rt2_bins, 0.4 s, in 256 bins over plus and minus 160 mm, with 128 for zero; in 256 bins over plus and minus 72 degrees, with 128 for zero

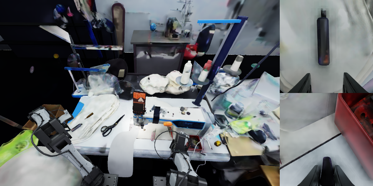R 234 -294 14, 55 -31 -77, -50 -87 0, 20. L 288 502 85, 24 -25 -94, -64 -77 4, 38. Camera -120 -37 882, 70 4 -71, 5 -100 0

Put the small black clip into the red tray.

0 128 128 128 128 129 128 230 128 128 128 128 128 128 155
